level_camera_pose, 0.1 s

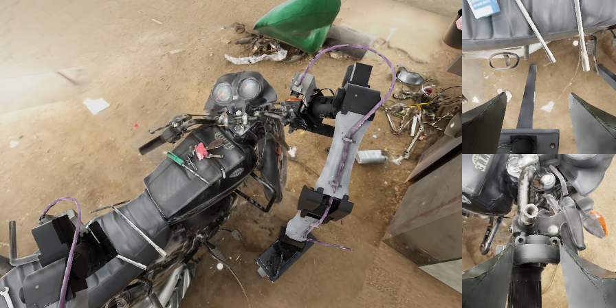R 206 596 496, -61 58 54, 46 -30 84, 47. L -347 713 100, -29 88 38, 78 -1 62, 61. Camera 960, 0 86 51, 100 0 0
R551649374439558554546470584047 L413678275471588538578499562061

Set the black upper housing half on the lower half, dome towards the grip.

R549649371437557553546472584002 L413678275471588538578499562062
